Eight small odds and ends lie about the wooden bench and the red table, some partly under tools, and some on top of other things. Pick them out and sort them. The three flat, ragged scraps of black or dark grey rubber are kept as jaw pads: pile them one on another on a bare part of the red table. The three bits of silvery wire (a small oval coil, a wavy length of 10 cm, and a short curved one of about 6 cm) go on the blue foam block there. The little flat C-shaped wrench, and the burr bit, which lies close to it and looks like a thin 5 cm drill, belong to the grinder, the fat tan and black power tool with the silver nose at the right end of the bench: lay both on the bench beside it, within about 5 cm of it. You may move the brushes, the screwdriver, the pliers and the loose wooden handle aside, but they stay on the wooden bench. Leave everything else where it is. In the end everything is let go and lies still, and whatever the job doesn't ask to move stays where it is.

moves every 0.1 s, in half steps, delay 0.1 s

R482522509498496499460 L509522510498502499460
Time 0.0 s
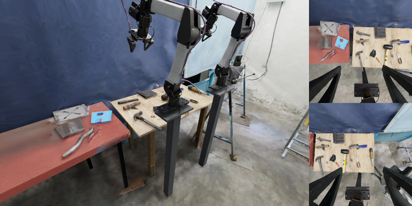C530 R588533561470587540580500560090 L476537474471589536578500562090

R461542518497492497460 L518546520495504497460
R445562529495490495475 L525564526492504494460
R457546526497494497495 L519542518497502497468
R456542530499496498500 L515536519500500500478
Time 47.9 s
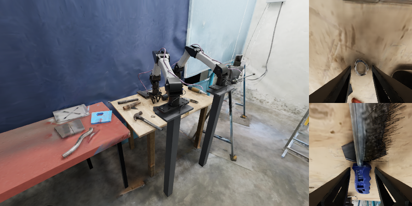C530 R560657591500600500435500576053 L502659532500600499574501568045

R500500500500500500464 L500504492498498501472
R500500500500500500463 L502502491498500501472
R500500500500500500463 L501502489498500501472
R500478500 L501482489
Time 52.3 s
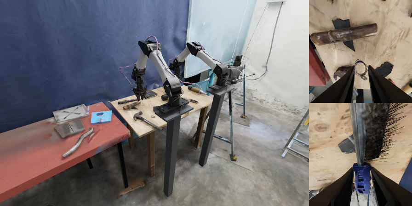C530 R556645597500600501452499588038 L470640508497600496581505559028

R506522507498512499490 L437482479508512506490
R507522504496512499490 L434482476506512509490
R506522507496514499490 L432482476506514509490
R504522509496514499490 L420482471506516509490
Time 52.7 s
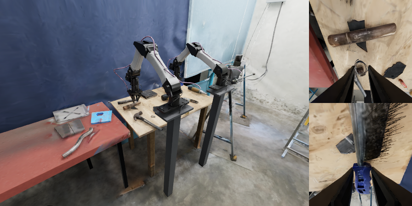C530 R556645598500600501456499590038 L461640503496600496582505557028

R506524507498512499490 L433480480508512506490
R507524504496512499490 L427480480508512508490
R507526504495514497490 L423480483508514508490
R504526509495514497490 L411482478508516508490
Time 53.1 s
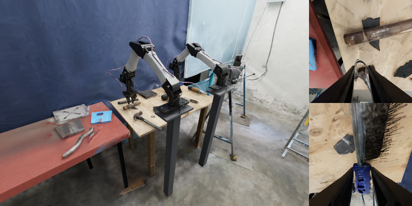C530 R555645599500600501461499592038 L451640495495600497585506553028

R506524507496512499490 L428486486506512509490
R507524504496512499490 L432492476505512505490
R509526504496514499490 L437500471503514503490
R508526506496516499490 L427504465503516503490
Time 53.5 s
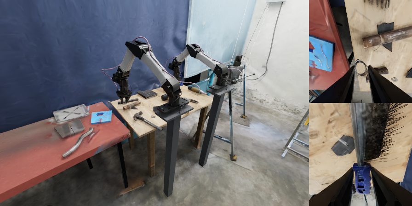C530 R555645601500600501466499594038 L440637491490600500586508550028

R506526507498512499490 L443510471502512501490
R505528505498512499490 L445516463499512498490
R505528505498512499490 L445516463499514498490
R506530507498514499490 L434514459500514500490
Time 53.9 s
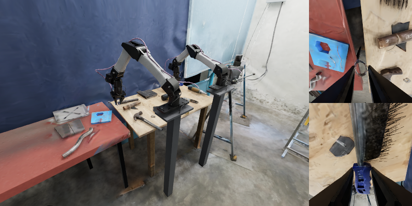C530 R555646602500600501471499596038 L429636485488599501588511547028

R506528507496512499490 L450512468502512499490
R507530504496512499490 L449514464501512498490
R507530504498514499490 L445516465501514498490
R509532502496516499490 L435516463501514498490
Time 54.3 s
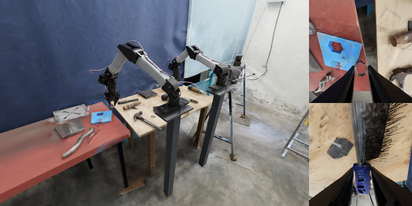C530 R554647603500600501476499597038 L419636479486599500589513543028

R507530502498512499490 L451516469503512497490
R507532504498510499490 L454514465503512497490
R507534502498508499490 L452516465503514495490
R507536504498506499490 L439516464505514497490
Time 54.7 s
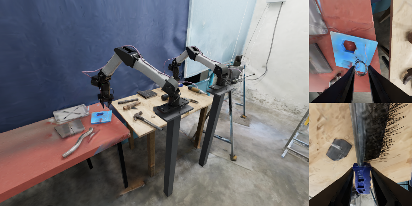C530 R554648603501600501481499598038 L409636472484599500590514540028

R507534502 L453516471505512497490
R509534502 L458522466503512495490
R509534502 L463526470503512495490
R509534502 L459530476505512497490
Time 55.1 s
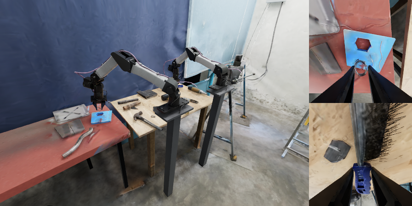C530 R554650603501600500482500598038 L399636466483599501592516537028

R509532502 L477526481505510495490
R509532502 L488534485504508493490
R507532504 L492538494504508493490
R505532505 L491544498505506495490
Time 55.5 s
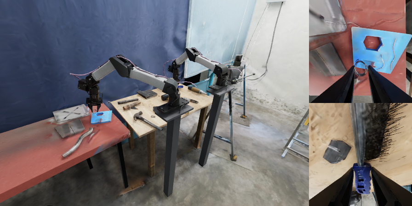C530 R554652603501600500482501598038 L393638462482598501593516534028

R506532507 L495544497507506494490
R506532507 L501540496507504494490
R506530507 L499534498505502497490
R506530507 L501532502506502498490
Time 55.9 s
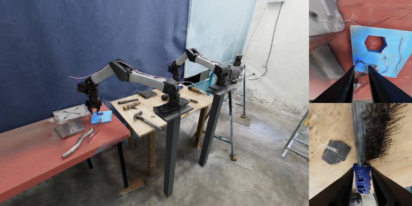C530 R554653603501600499482501598038 L392642462484599502593515533028

R504530507 L499532504506502498490
R504530507 L499534504506502498490
R504528507 L499532504506502498490
R505526505 L499526504506502498490
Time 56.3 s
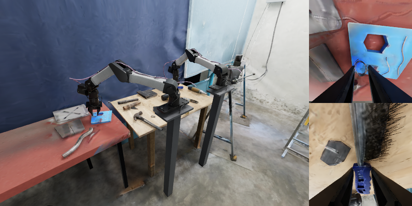C530 R555654603502600499482501598038 L393645461485599501593513533028

R504524507 L496518507506502500490
R505524505 L494514508507502502490
R505524505 L493514506507502502490
R505524505 L494514508506502500490
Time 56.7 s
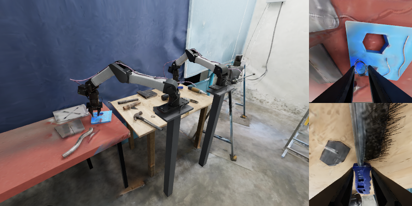C530 R554654603501600500482501598038 L393646461485599501594513533028

R505520505 L497514505506502498490
R503512503 L501512502
R499502504 L504506499
R495496505
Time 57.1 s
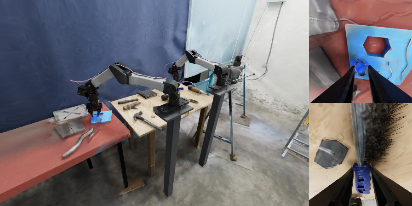C530 R556657603502600499483501599038 L392648462485599504594513532028

R497496503
hold
hold
hold
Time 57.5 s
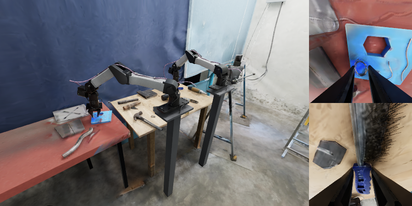C530 R555657604501600500483500599038 L392648462485599504594512532028

hold
R501500498500500500516 L500500500500500500518
R501500498500500500516 L500500500501500502518
R501500498498500501515 L500500500501500502516
R501500496
L492488502
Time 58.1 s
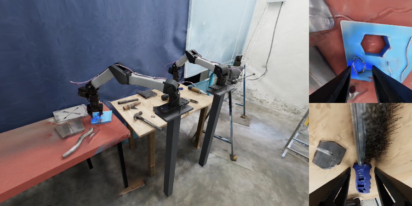C530 R555657604501600500483500599052 L394650461487599504594511532045

L488486503
R501496498 L490478503
R501492498 L492472502
R501486498 L494454502
